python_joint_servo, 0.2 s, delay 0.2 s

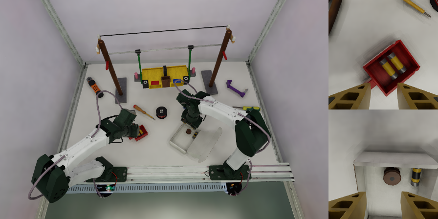R joints 39 94 68 -61 0 75, 233 -118 78, 4 3 -100, -59 -81 -5, 33. L joints -37 60 38 -43 -7 -31, 202 178 87, 40 -16 -90, -11 -99 13, 27. Camera -172 10 950, 50 0 -87, -1 -100 -1
right.servo_j([0.679, 1.647, 1.190, -1.061, -0.003, 1.312])
right.gripper.move(0.033)
left.servo_j([-0.648, 1.053, 0.669, -0.756, -0.119, -0.541])
left.gripper.move(0.027)

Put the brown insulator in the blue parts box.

right.servo_j([0.680, 1.658, 1.171, -1.088, -0.012, 1.323])
right.gripper.move(0.034)
left.servo_j([-0.498, 0.847, 0.536, -0.623, 0.125, -0.029])
left.gripper.move(0.028)
